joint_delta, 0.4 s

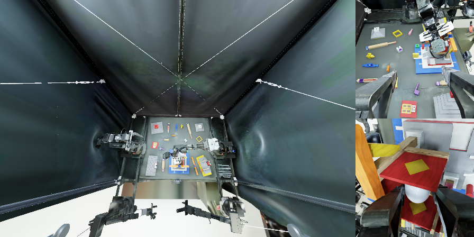R joints 5 29 -21 26 87 2, -136 -5 144, -43 -12 -89, 90 -2 -43, 34. L joints 0 -69 29 0 63 -1, 4 304 402, -1 -91 -40, -100 1 1, 64. Camera -180 15 1234, 43 -1 -90, 1 -100 1

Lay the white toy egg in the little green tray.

R505504514496493498494
